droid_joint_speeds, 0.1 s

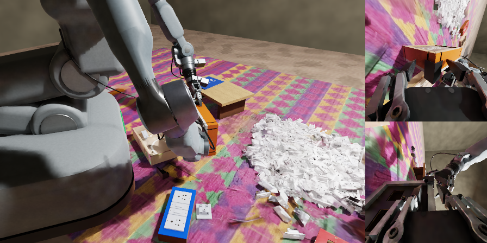R joints -43 66 -51 57 -67 9 48, 353 110 146, 37 93 -2, -2 3 100, 40. L joints -12 -46 108 -75 -132 25 26, 391 132 136, 0 -71 -71, 0 -71 71, 76. Camera -5 -793 663, 28 81 -51, 95 -32 0

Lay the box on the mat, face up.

[-0.25, -0.24, 0.12, 0.24, 0.16, -0.31, 0.06, 0.61, -0.10, 0.13, 0.02, -0.09, 0.12, 0.02, 0.05, 0.16]
